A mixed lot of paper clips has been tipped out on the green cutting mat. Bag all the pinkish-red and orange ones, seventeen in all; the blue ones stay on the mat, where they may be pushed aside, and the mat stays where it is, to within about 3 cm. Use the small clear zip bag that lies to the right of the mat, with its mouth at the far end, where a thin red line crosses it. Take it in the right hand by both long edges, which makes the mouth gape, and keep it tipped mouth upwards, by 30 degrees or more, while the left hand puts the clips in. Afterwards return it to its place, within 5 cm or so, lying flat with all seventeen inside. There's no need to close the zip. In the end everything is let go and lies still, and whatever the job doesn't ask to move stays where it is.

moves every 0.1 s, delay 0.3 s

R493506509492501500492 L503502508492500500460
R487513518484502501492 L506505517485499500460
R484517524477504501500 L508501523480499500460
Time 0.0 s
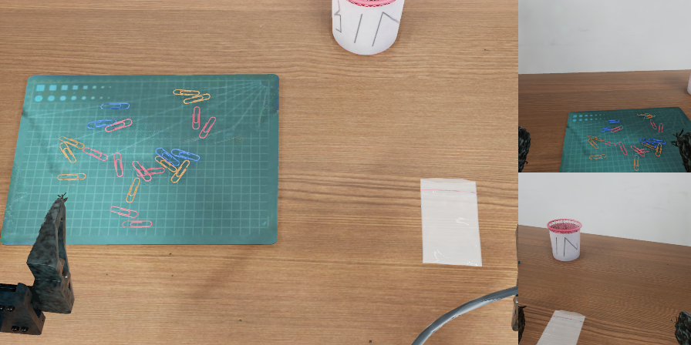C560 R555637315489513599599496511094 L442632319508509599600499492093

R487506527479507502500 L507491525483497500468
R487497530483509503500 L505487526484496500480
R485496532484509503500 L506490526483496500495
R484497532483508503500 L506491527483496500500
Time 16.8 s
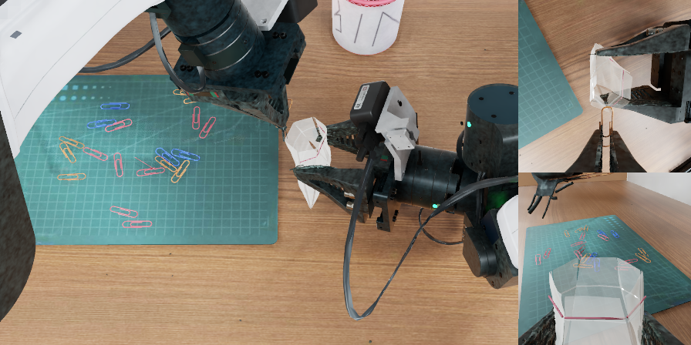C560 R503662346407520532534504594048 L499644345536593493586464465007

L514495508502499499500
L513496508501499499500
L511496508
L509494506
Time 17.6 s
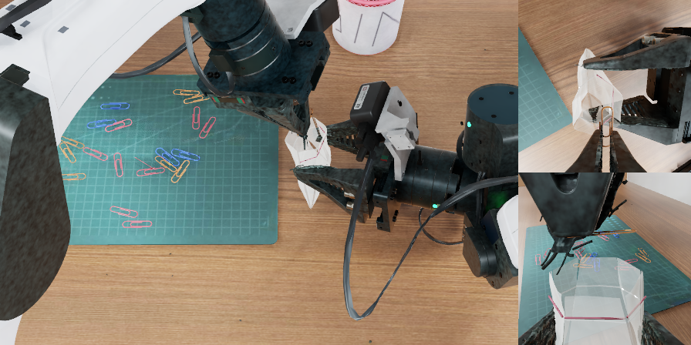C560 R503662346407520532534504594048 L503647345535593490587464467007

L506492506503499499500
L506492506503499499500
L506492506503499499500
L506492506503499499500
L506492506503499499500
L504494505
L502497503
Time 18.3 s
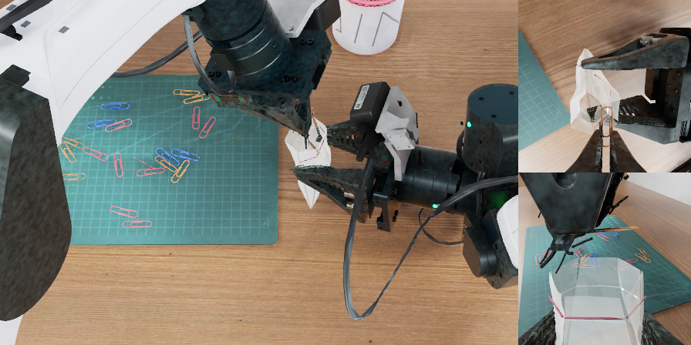C560 R503662346407520532534504594048 L503647345535593490587464467007

L500499502
L500499502
L500499502
L500499502
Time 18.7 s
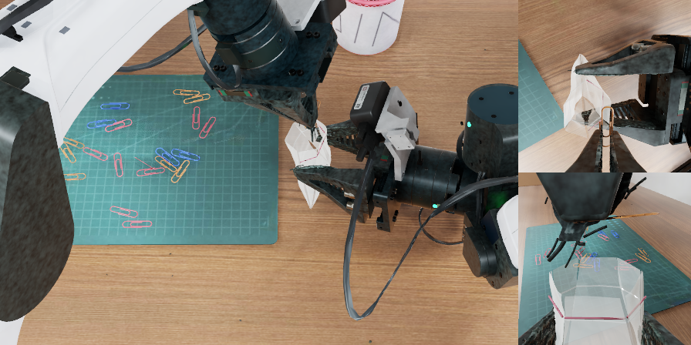C560 R503662346407520532534504594048 L505645346536593492587463467007

L500499502
L500499502
L500499502
L500499502
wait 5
L498515498497502502500
L496529496493503505500
L496528496494503505500
L496520496496503504500
L497508496498503502500
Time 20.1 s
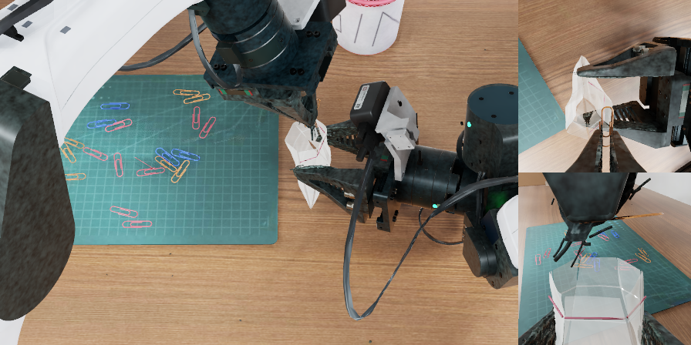C560 R503662346407520532534504594048 L505647347535593491587464467007

L498505496498502501514
L497506496498502501507
L498505496
L498503496
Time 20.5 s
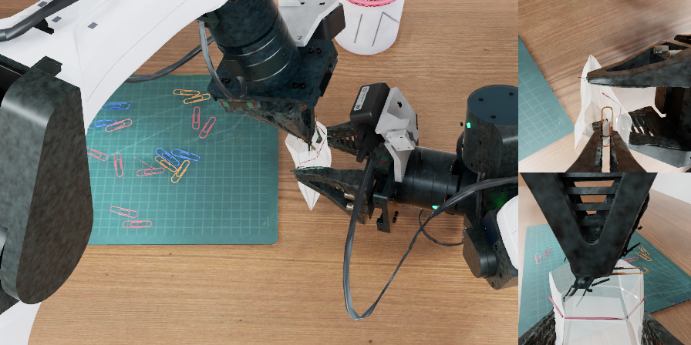C560 R503663346408520532534505594048 L504652347532594488588466467010

L495490497498494502500
L492478498497486504500
L484473502497479505508
L477472505499475505508
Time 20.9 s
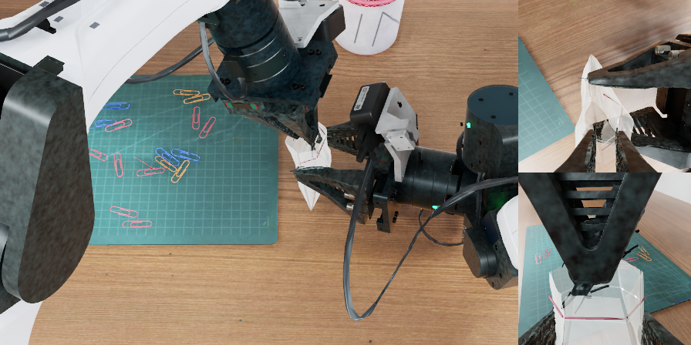C560 R503663346408520532534505594048 L504653346531594487588466468014

L465479506499473505505
L455482507500471504500
L460485503500478503500
L460495501499479504500
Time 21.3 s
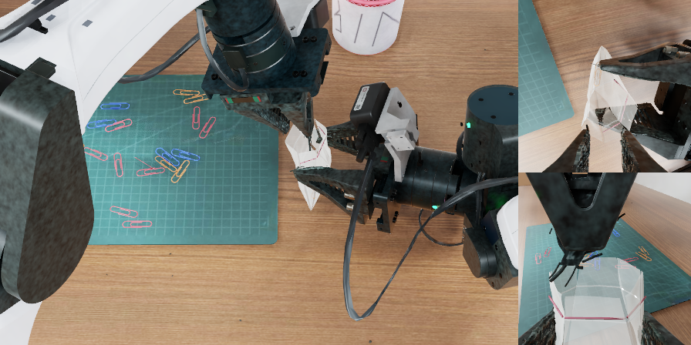C560 R503663346408520532534505594048 L502650347528595487593470481021

L459502500499479504500
L465502497498482503500
L459500499499480504500
L457500500499479504500
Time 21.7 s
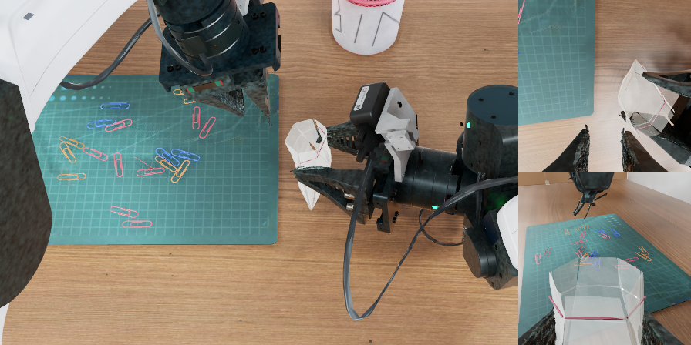C560 R503663346408520532534505594048 L492647351527596494596473504022

L463499498499483503500
L460501498499481504500
L458503498499479504500
L463500497499482504500
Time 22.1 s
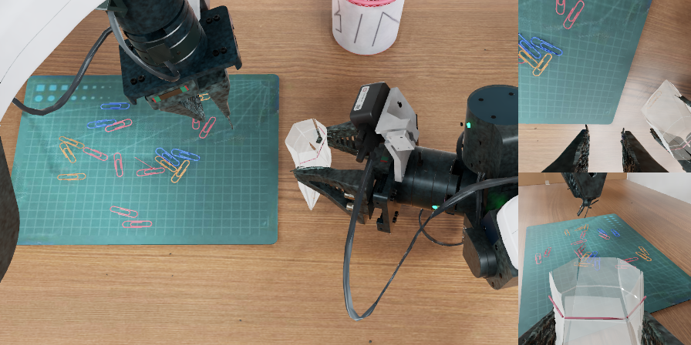C560 R503662346408520532534505594048 L480651353524597497594477525022

L460501498499481504500
L458502498500479504500
L463501496499482504500
L460502496499480505500
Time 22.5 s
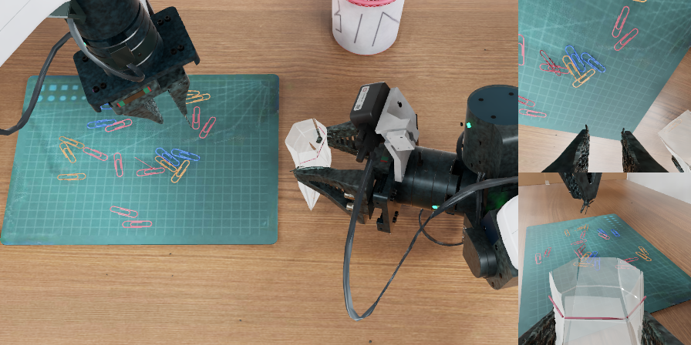C560 R503662346408520532534505594048 L471653355521598499589481540022

L458504497499479505500
L465503495499483504500
L467507496498480504500
L470512497498478505500
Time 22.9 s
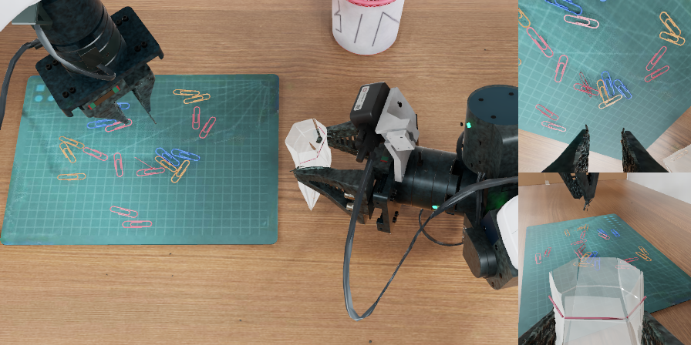C560 R503662346408520532534505594048 L460657358517599502580485558022

L476511494497482504500
L481517493496481504500
L486522494496482504500
L488526493494481504500
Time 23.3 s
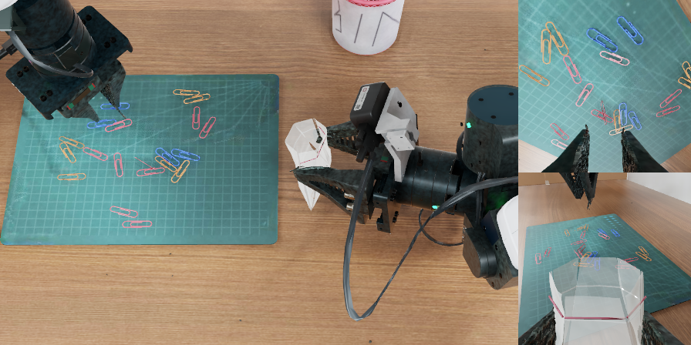C560 R503662346408520532534505594048 L451659360513599506569487571022

L490523490493486503500
L492522489494488503500
L493520490495489503500
L493520490495490503500
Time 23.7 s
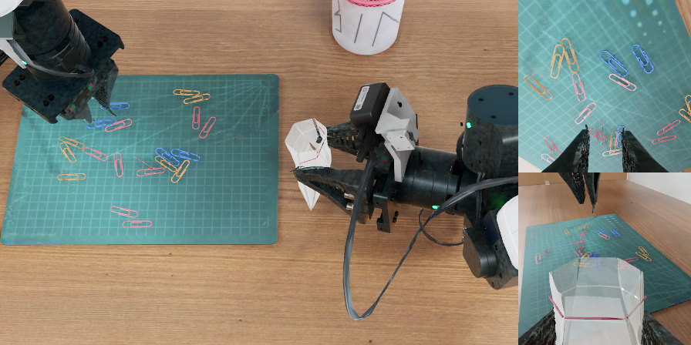C560 R503662346408520532534505594048 L448662362509599508557488582022

L493521489494490503500
L494520489494491503500
L494519489494491503500
L495519490495492503500
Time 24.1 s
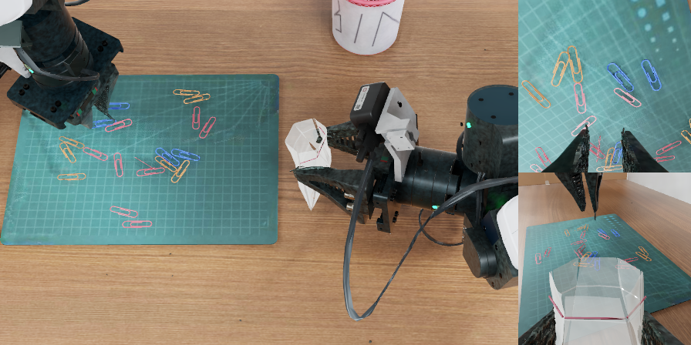C560 R503662346408520532534505594048 L447666363507599508548489587022

L496516489495494502500
L497514488495496502500
L497512487495498502500
L497511487495499502500
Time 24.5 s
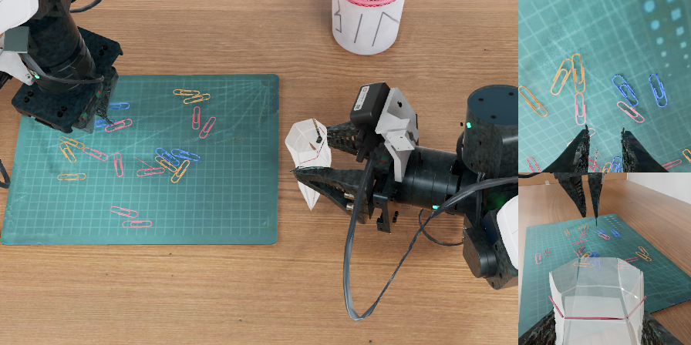C560 R503662346408520532534505594048 L446669364505600508541491591022

L497511487495499502500
L497511488496499502500
L497511488496500501500
L497511487495500501500
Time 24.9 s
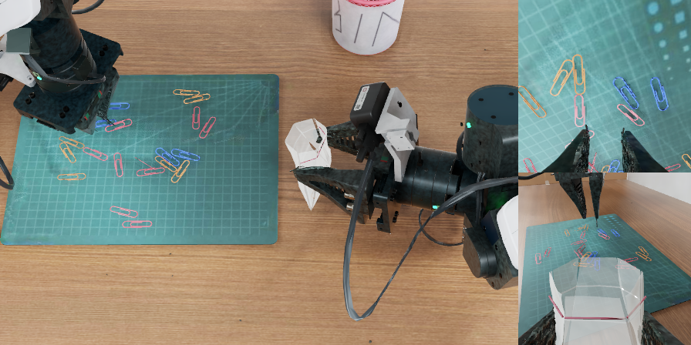C560 R503662346408520532534505594048 L446669364505600508539491591022

L497510487495500501500
L497510488495500501500
L497510488495500501500
L498510488495500501500
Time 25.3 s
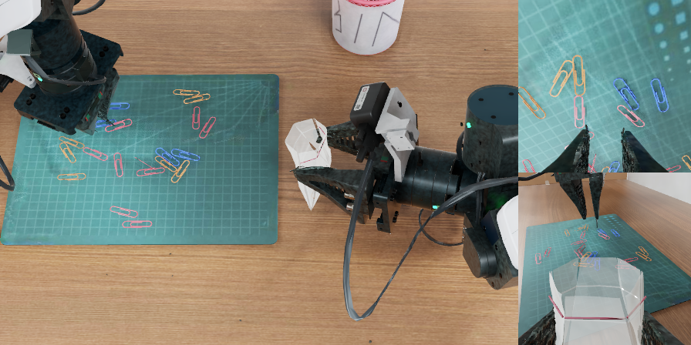C560 R503662346408520532534505594048 L446669364504600508539491592022

L498509488496500501500
L497509488496500501500
L497509488496500501500
L497509488496500501500
L498509488496500501500
L497509488496500501500
L498506491496500501500
L498504492497500501500
L498504493497500501500
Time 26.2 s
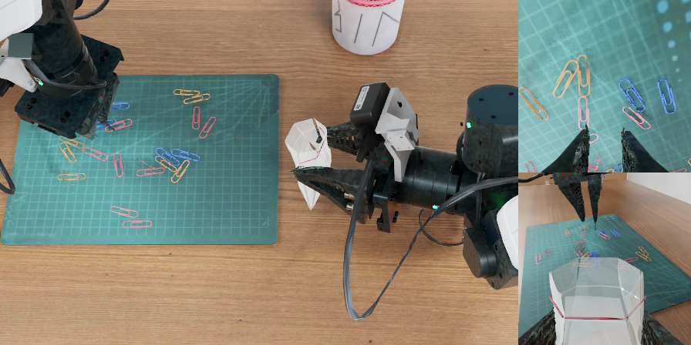C560 R503662346408520532534505594048 L446670363504600507539492592022

L498504492497500501500
L498504493497500501500
L498504493497500501500
L498504493497500501500
L498504493497500501500
L497507492496499501500
L497509493495499502500
L497512493495499502500
L498514494495499501500
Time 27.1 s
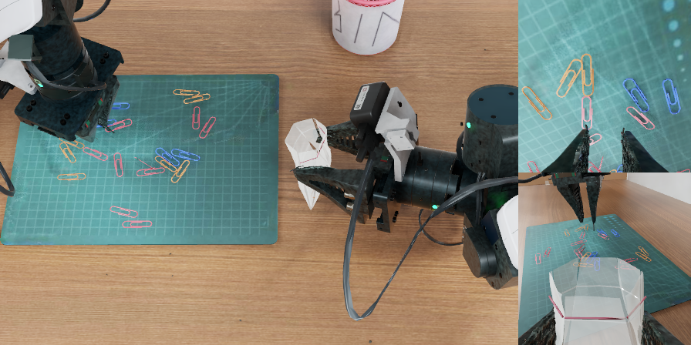C560 R503662346408520532534505594048 L446671362504600506539493592022

L499513495496499501500
L499513495496499501500
L499513494495500501500
L499514494495500500500
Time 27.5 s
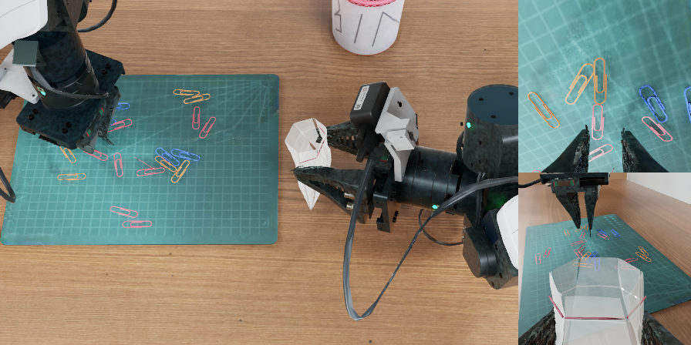C560 R503662346408520532534505594048 L445674360503600501539498592022

L499514495496500500500
L499514495496500500500
L499513494495500500495
L499512494496500500495
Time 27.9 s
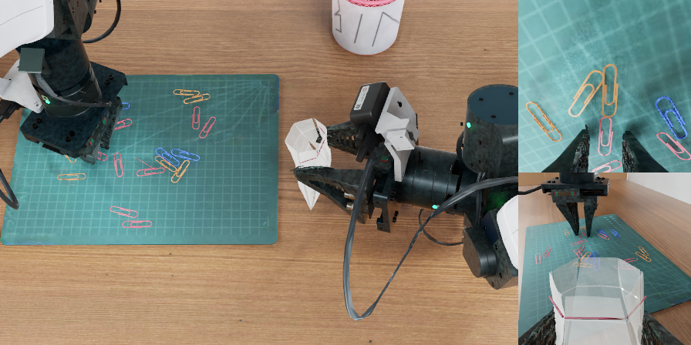C560 R503662346408520532534505594048 L445678359502600498539501592022

L499511495497500500494
L499510494496499501494
L498507493497499501494
L498504496498500501495
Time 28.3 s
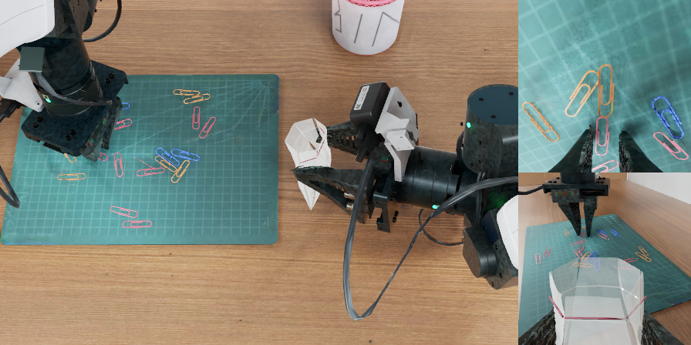C560 R503662346408520532534505594048 L445678360503600498539501592017

L499483501504500500495
L499462507510500500495
L499456508512500500495
L499452509513500500495
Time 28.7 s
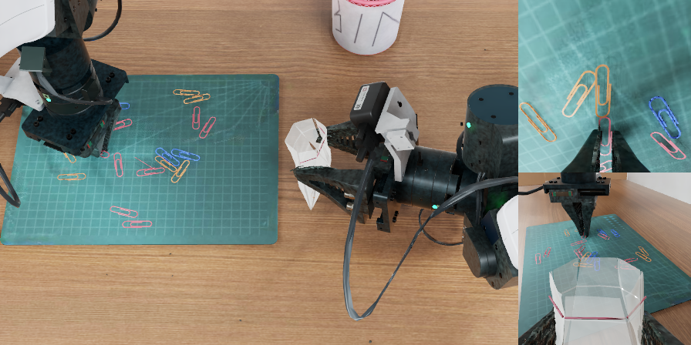C560 R503662346408520532534505594048 L445678360503600498539500592008

L499465505509500500495
L499479501505499500507
L499486499503499500500
L499487500503500500500
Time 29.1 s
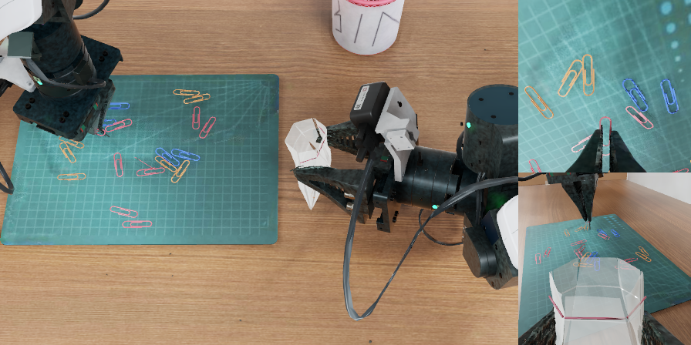C560 R503662346408520532534505594048 L446669362503600507539492592007

L499487500503500500500
L499487500503500500500
L499487500503500500500
L499487500503499500500
L499488500503499500500
L499489500
L499489499
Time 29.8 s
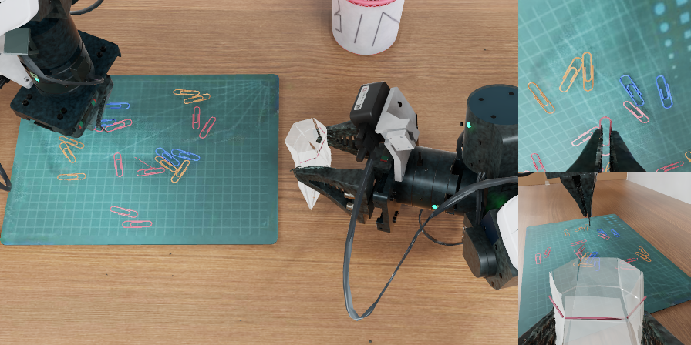C560 R503662346408520532534505594048 L446668362503600508539492592007

L499489499
L499489499
L499490499
L499490499
L499491500
L499494499
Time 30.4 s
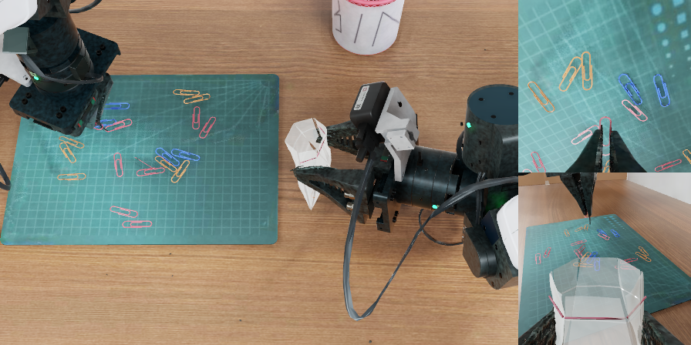C560 R503662346408520532534505594048 L446667362503600508539491592007

L499495499
L499495499
L499495499
L499495499
L499495500
L499497500
hold
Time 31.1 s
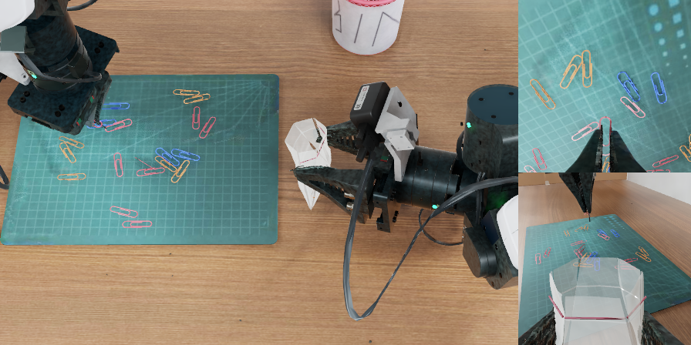C560 R503662346408520532534505594048 L446666362504600509539490592007

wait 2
L509495498501508499500
L518490496502516498500
L527486495504523497500
L533484495505527496500
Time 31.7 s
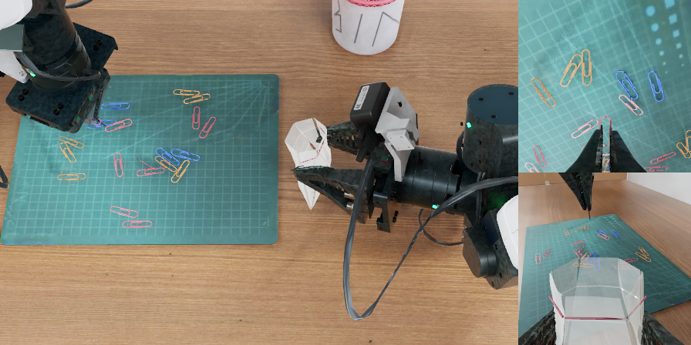C560 R503662346408520532534505594048 L446665362503599510538489592007

L535485495504529495500
L535486496504529494500
L535486495504530494500
L535485495504530494500
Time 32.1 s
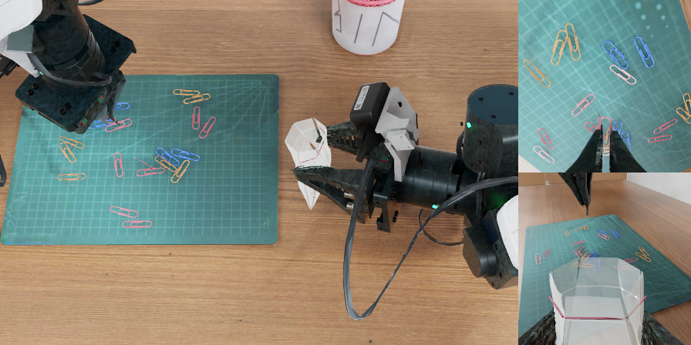C560 R503662346408520532534505594048 L452660360506599513555486583007

L536483495505530494500
L536483496505530494500
L536481497506530494500
L537478499507530493500
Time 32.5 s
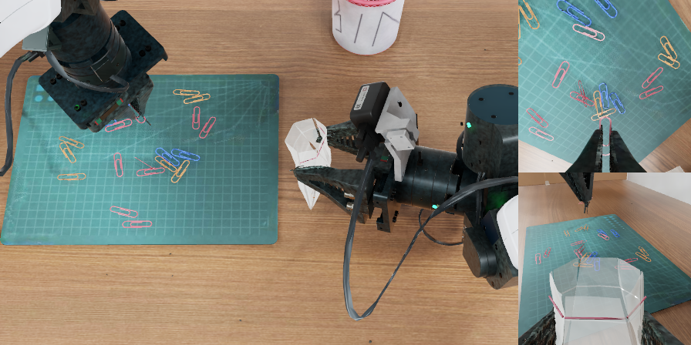C560 R503662346408520532534505594048 L462656358514598513574481565007

L538475502508530493500
L538473503508530492500
L539473502508530492500
L538475502508530492500
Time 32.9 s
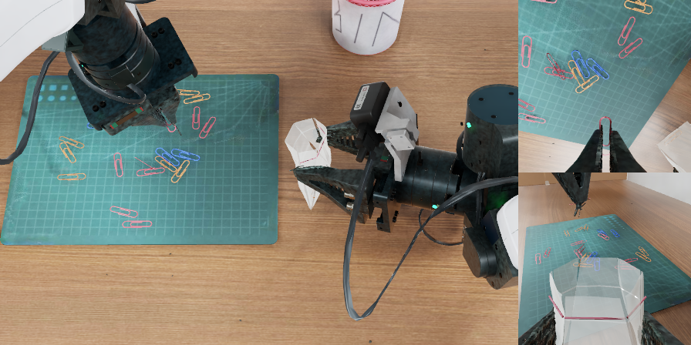C560 R503662346408520532534505594048 L470654354519598509586479545007

L539479501508530492500
L539482501507530492500
L540487499506530493500
L541491500506531493500
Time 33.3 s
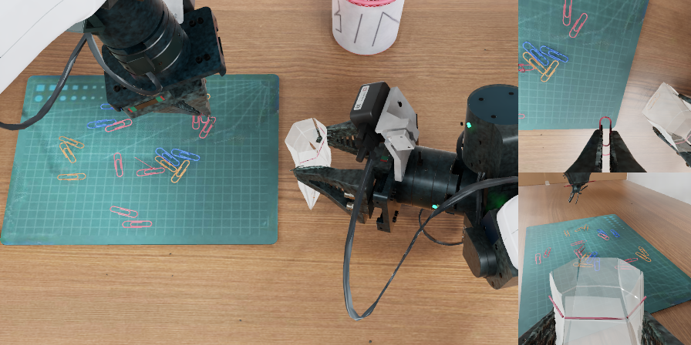C560 R503662346408520532534505594048 L481647352527596507595472516007

L541501499504530493500
L538508499503528494500
L530510500502522495500
L525512501499516496500
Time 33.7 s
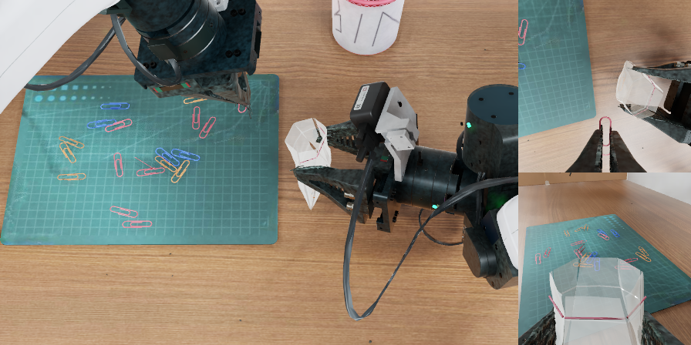C560 R503662346408520532534505594048 L491640349534594505594467488007

L521513502498510497500
L519515503497507498500
L518515503497505498500
L517514504497505498500
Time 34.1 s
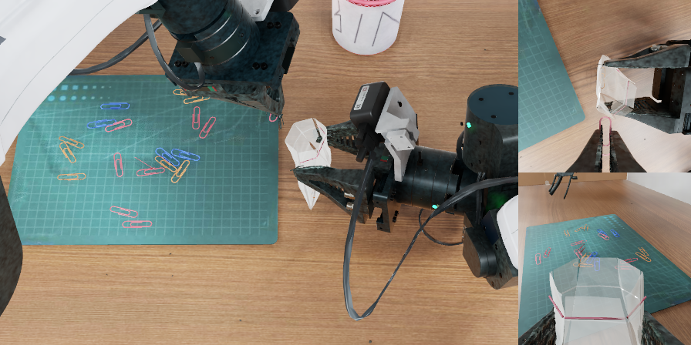C560 R503662346408520532534505594048 L498642347536593500589465470007

L516513504497504498500
L516513504497504499500
L515513503496503499500
L513511503497503498500
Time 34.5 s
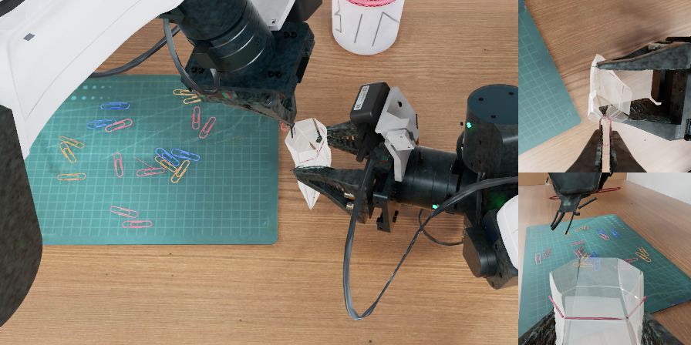C560 R503662346408520532534505594048 L500645347535593497588466468007

L511510504498502498500
L510508504498502498500
L509508504498502498500
L510507504498502498500
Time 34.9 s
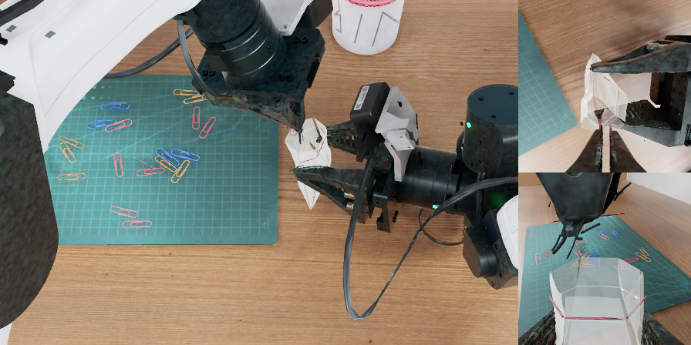C560 R503662346408520532534505594048 L502647346534594495588466468007

L509508504498502498500
L510508504498502498500
L509508504498502498500
L509508504498502498500
L509508504498502498500
L509508504498502498500
L509508504498502498500
L508507502498502498500
L506503501
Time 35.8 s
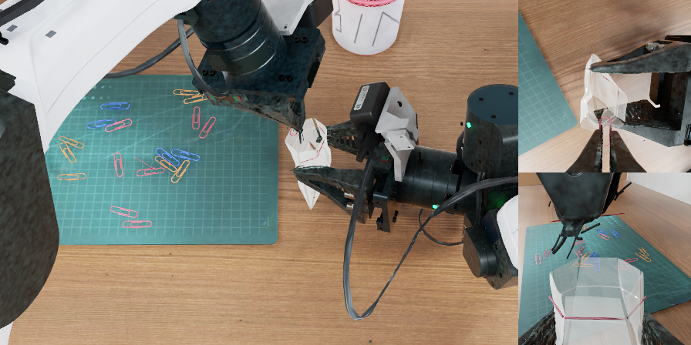C560 R503662346408520532534505594048 L502647346534594495588466468007

L504499501
L503498501
L502499501
L502499500
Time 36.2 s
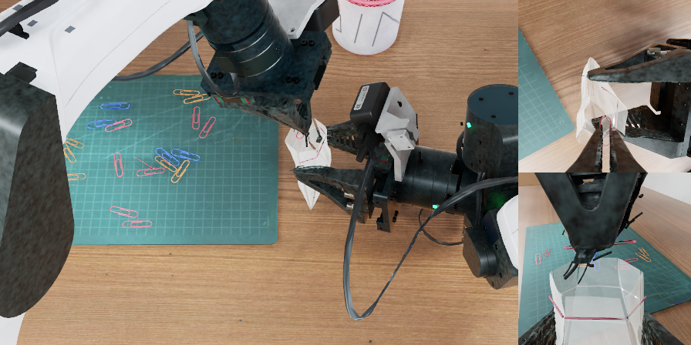C560 R503662346408520532534505594048 L504649347535594492588465468007

L502499500
L502499501
L502499500
L502499501
L502500500
L502500500
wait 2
L502508501499502500500
L502516501498502500500
L502516501498502501500
L501512500
L501507500499501500514
L501506500499501500507
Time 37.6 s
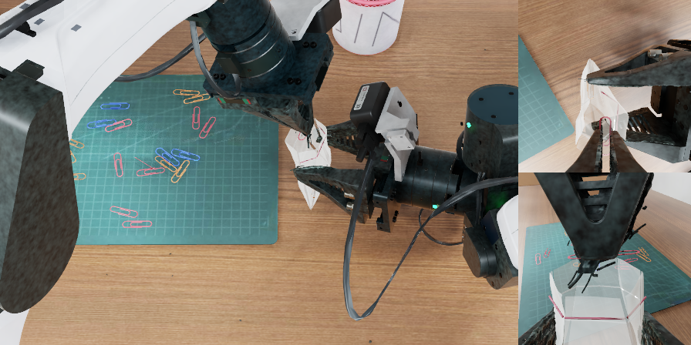C560 R503662346408520532534505594048 L504651348535593491588464467007

L501505500
L501503500
L498489500502508501500
L496477500504516502500
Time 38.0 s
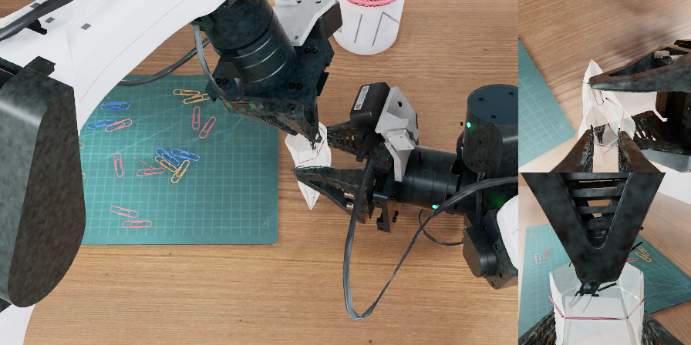C560 R503662346408520532534505594048 L504653347534593490588465467016

L490473502507522503508
L483476504510524503508
L471490502510525505505
L462499500509526505500
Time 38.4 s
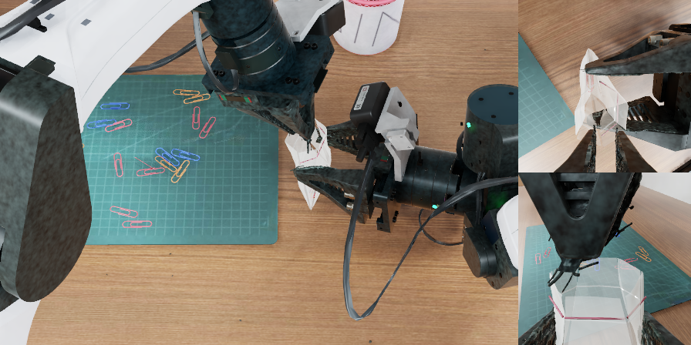C560 R503662346408520532534505594048 L503648346532594486585465461016

L452505498509526506500
L447508494509526506500
L447505491510527506500
L450502492512527505500
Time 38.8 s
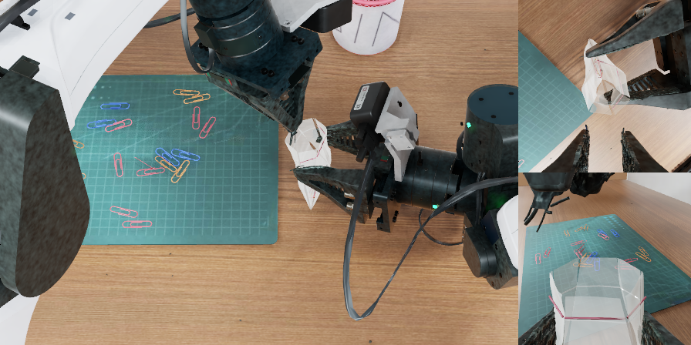C560 R503662346408520532534505594048 L498646345526595485573470438022

L450502492512528505500
L449505491511527505500
L448506491510527506500
L448507490509527506500
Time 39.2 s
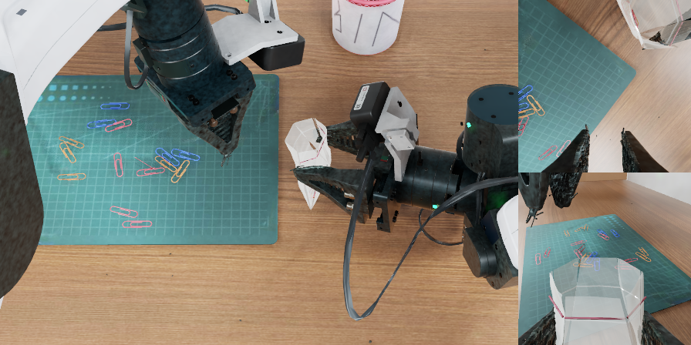C560 R503662346408520532534505594048 L483651342518597485556477421022

L450507490509528506500
L452508490509528506500
L460511492509528506500
L466514494509528507500
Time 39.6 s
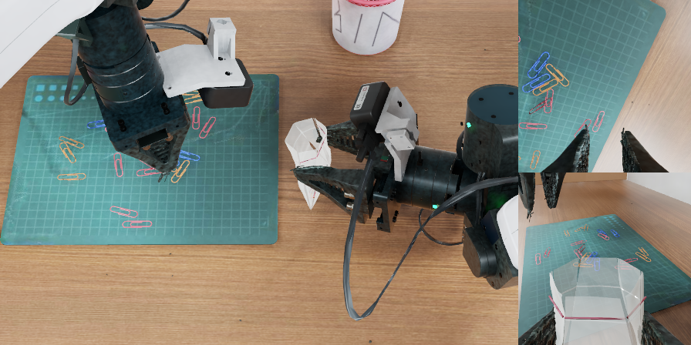C560 R503662346408520532534505594048 L469655340512599488535485408022

L477517497508526507500
L483516497506523506500
L487513498505519505500
L490507497503513504500
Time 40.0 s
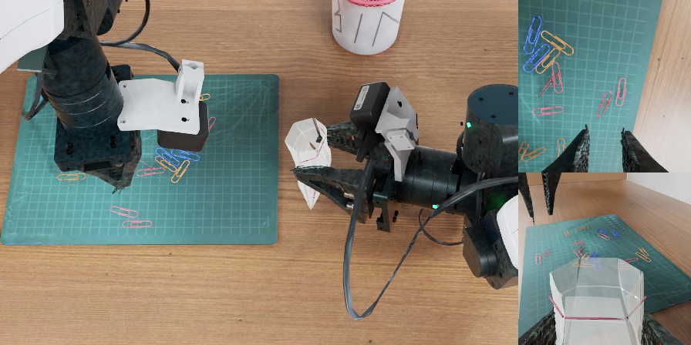C560 R503662346408520532534505594048 L459662339506600494509494401022

L491507497502510504500
L492508497502508504500
L493510496502508504500
L493510495501507503500
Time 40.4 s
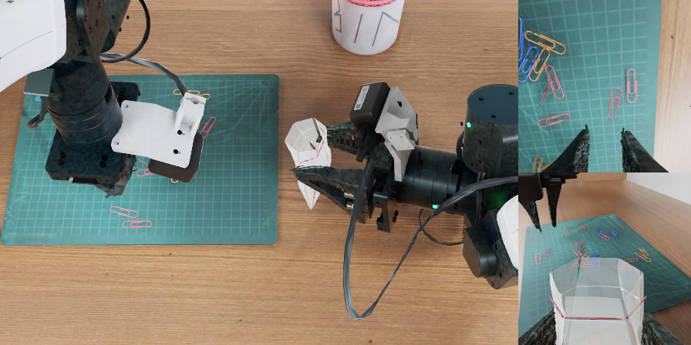C560 R503662346408520532534505594048 L457666340502600499491499400022

L493510496501507503500
L494511496501507503500
L494511495500506503500
L494509493499504503500
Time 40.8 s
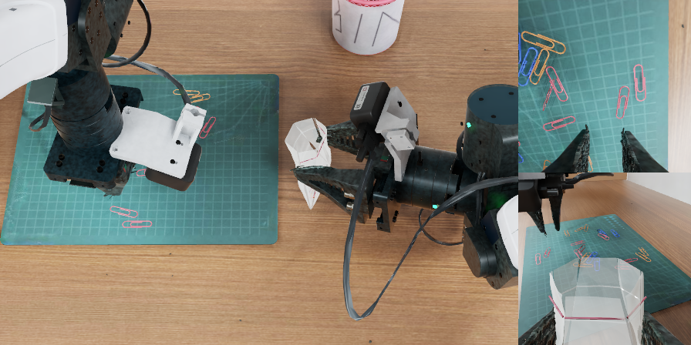C560 R503662346408520532534505594048 L456668341501600502484502401022

L495508493499503503500
L495507493498501503500
L495506492498501502500
L496506493
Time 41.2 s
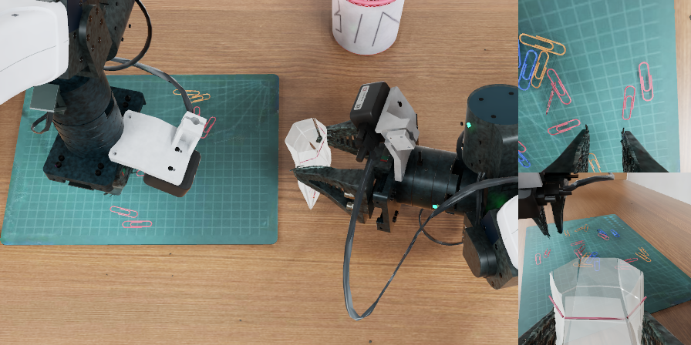C560 R503662346408520532534505594048 L455670342501600504478504402022

L496506492
L496506492
L496506492
L496506492
